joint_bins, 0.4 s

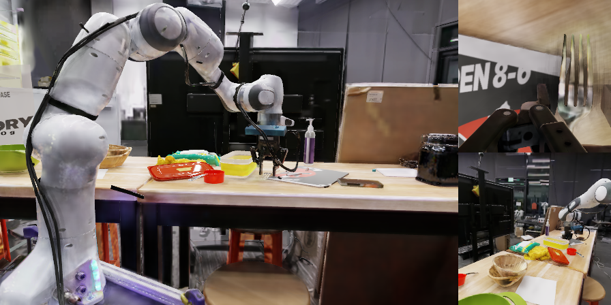R joints -15 24 -9 -98 5 122 -28, 612 -252 12, 0 0 -100, -4 100 0, 46. Camera -390 -577 229, 89 43 -14, 44 -90 2

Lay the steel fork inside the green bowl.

127 128 130 127 127 128 128 132
